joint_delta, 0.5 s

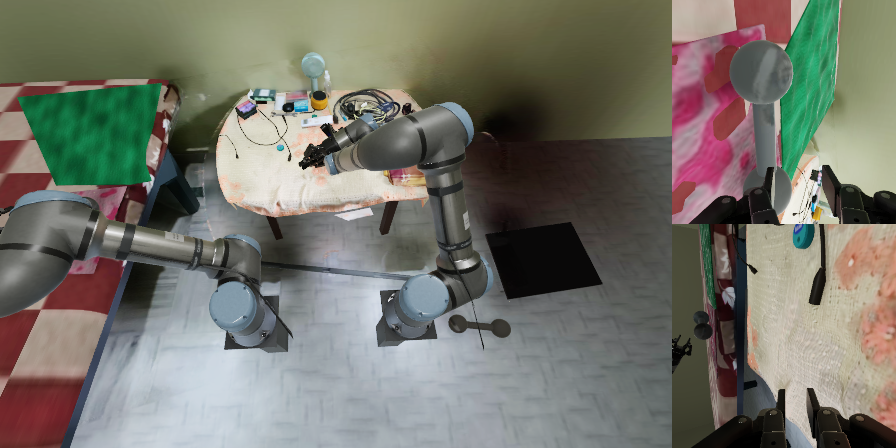R joints -69 -134 -97 -26 151 16, 586 86 546, -21 86 -47, 10 -46 -88, 21. L joints 3 -139 -53 -112 33 31, 321 975 675, 85 -26 -45, 46 -2 89, 45. Camera -199 -15 1469, 48 -2 -88, -5 -100 -1

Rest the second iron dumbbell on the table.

R404678255570509502563 L500500500500500500499
